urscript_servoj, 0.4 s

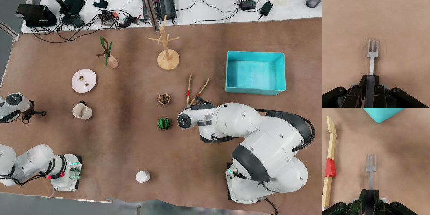R joints 29 6 10 -152 -65 148 139, 349 -315 43, 37 -30 -88, -64 -77 -1, 18. L joints 34 12 8 -148 85 163 -127, 337 845 34, 3 46 -89, 100 -5 1, 18. Camera 31 -244 1247, 27 15 -95, 4 -99 -14
servoj([0.5039, 0.1112, 0.1761, -2.6604, -1.1342, 2.5856, 2.4266]) # right
rq_move(204) # right
servoj([0.5849, 0.2020, 0.1339, -2.5797, 1.4920, 2.8376, -2.2250]) # left
rq_move(203) # left

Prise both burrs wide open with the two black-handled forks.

servoj([0.4761, 0.0328, 0.1731, -2.6188, -0.6988, 2.6217, 2.0299]) # right
rq_move(254) # right
servoj([0.5395, 0.0179, 0.0587, -2.6879, 1.1272, 2.7941, -1.9718]) # left
rq_move(255) # left
